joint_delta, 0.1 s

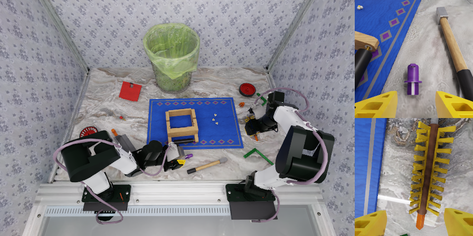R joints -17 88 53 -45 -5 -28, 280 -374 65, 19 2 -98, 21 -98 2, 56. L joints -58 97 16 53 16 8, 151 -17 40, 22 -85 -47, -97 -25 0, 35. Camera -112 -2 853, 50 0 -87, 0 -100 -1

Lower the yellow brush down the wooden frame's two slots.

R486514518533480537501 L500500500500500500501
